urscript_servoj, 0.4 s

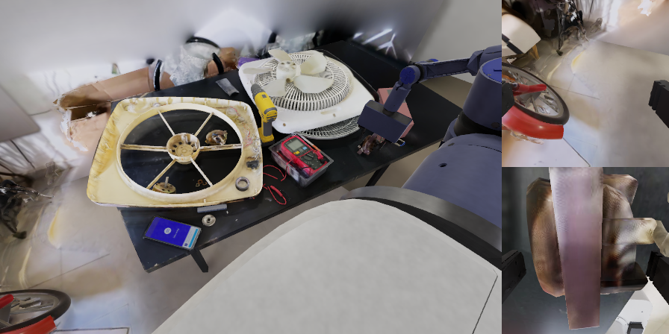R joints -15 -8 -23 -83 98 53 69, 170 -817 63, 0 0 -100, -100 -4 0, 72. L joints 73 90 -79 -83 9 44 -16, 592 417 54, 83 -2 -56, 0 -100 3, 82. Base. Head -43 53. Camera 23 -54 739, 44 -41 -80, -68 -73 0
servoj([-0.2648, -0.1383, -0.3972, -1.4450, 1.7123, 0.9194, 1.2103]) # right
rq_move(32) # right
servoj([1.2816, 1.5786, -1.3767, -1.4498, 0.1577, 0.7766, -0.2811]) # left
rq_move(0) # left
set_base([0.000, 0.000, 0.0000])
set_head([-0.7505, 0.9253])

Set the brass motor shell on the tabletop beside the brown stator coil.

servoj([-0.2510, -0.1703, -0.3602, -1.4706, 1.6901, 0.9741, 1.2128]) # right
set_base([0.000, 0.000, -0.0001])
set_head([-0.7492, 0.9231])
